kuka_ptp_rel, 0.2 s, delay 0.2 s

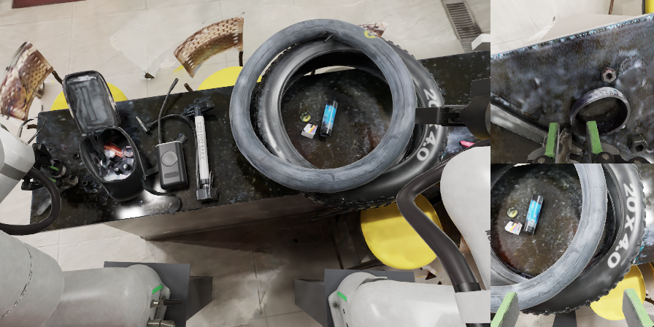R joints -2 -62 -6 -160 -3 126 -5, 350 -353 396, 46 -1 -89, 3 -100 2, 91. L joints 7 13 32 -150 -23 160 -28, 316 598 39, 2 -1 -100, 100 -1 2, 29. Camera 65 -4 923, 32 3 -95, 3 -100 -2

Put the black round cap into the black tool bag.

L: PTP_REL {A1 0.77, A2 0.70, A3 -0.95, A4 0.18, A5 -1.04, A6 0.49, A7 0.82}
L: GRIP(29.2)
